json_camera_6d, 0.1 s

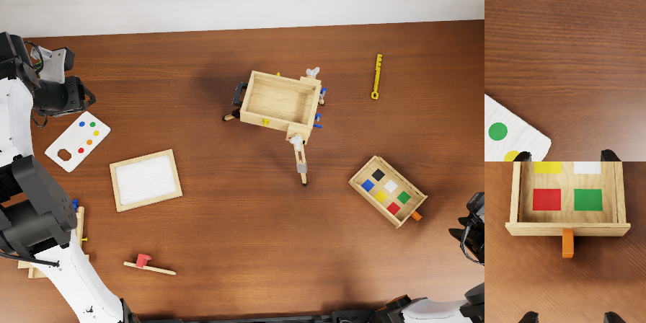R 433 132 800, -44 -16 88, 73 -64 25, 29. L -348 -136 891, 27 -6 96, 95 -15 -28, 30. Camera 896, 0 -37 -93
{"right": {"position": [0.433, 0.132, 0.800], "rotation": [-0.524, -0.754, -0.397, 0.729, -0.638, 0.250], "gripper": 0.029}, "left": {"position": [-0.348, -0.136, 0.891], "rotation": [-0.158, -0.987, -0.018, 0.949, -0.146, -0.279], "gripper": 0.030}}

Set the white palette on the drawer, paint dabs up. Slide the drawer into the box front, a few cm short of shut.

{"right": {"position": [0.433, 0.132, 0.800], "rotation": [-0.524, -0.754, -0.397, 0.729, -0.638, 0.250], "gripper": 0.030}, "left": {"position": [-0.377, -0.118, 0.898], "rotation": [-0.333, -0.937, 0.108, 0.925, -0.347, -0.153], "gripper": 0.030}}
